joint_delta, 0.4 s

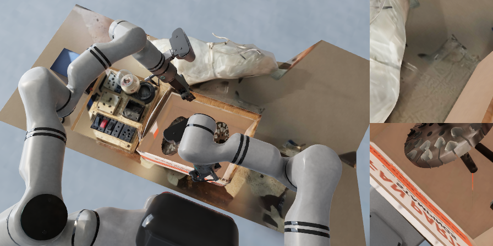R joints 91 105 -132 -81 -93 -102 223, 209 -27 167, -10 -17 -98, 75 -66 4, 24. L joints -60 -82 117 52 83 75 -150, 436 109 168, 8 -49 -87, -78 -57 25, 19. Camera 124 11 973, 26 10 -96, 35 -94 0

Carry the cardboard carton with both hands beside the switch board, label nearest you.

R497508494505493504502476 L497488495488500488507481
